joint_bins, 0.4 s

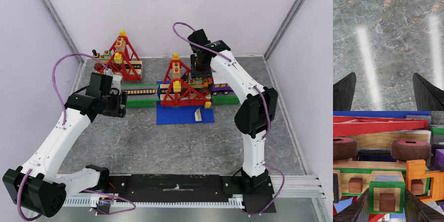R joints 25 122 121 -62 13 20, 449 -119 176, 50 0 -87, 3 -100 2, 31. L joints -16 67 63 -50 -3 -5, 269 234 181, 56 -11 -82, -18 -98 0, 54. Camera -110 4 850, 49 3 -87, 1 -100 -3

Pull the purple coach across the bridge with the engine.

128 128 128 128 128 128 51 128 128 128 128 128 128 163
